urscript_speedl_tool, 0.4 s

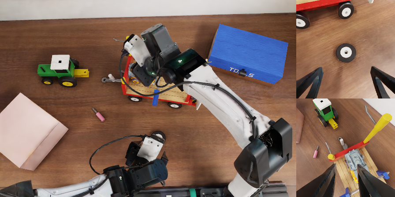R -33 675 366, -52 77 38, 60 0 80, 35. L 15 823 138, 32 70 64, 89 0 -45, 81. Camera 898, 0 93 36, 100 0 0

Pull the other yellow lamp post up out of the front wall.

speedl(in_tool([-0.028, -0.041, 0.081, 0.09, -0.04, -0.09]), a=5) # right
rq_move(162) # right
speedl(in_tool([0.000, 0.000, 0.000, 0.00, 0.00, 0.00]), a=5) # left
rq_move(49) # left
